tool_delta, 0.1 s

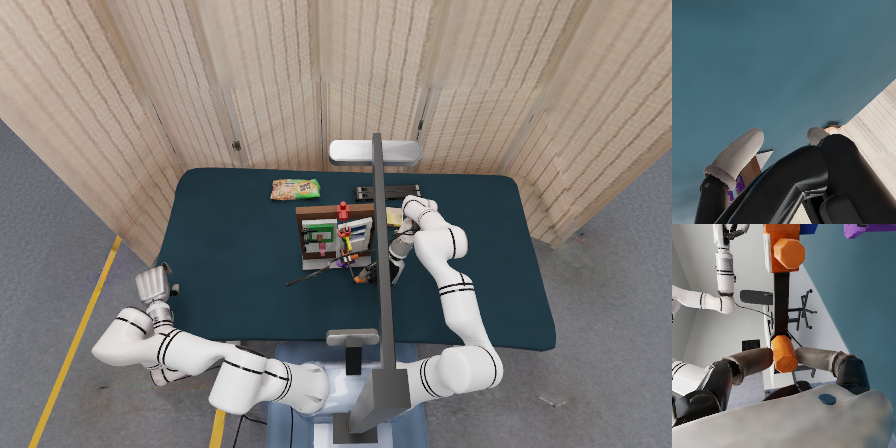R 82 1106 455, -88 17 -45, 17 98 5, 18, tips 14 96 115, 4 117 149, -8 78 94, -25 82 77, -43 76 77. L -496 1081 443, 33 76 56, -42 -41 81, 34, tips 20 93 120, 44 123 143, 34 75 79, 51 74 70, 61 80 51. Camera 1255, 0 86 51, 100 0 0

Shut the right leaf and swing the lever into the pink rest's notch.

R507497505501506500482t500500500i500500500l500500500 L500500500500500500505t500500499i500499500
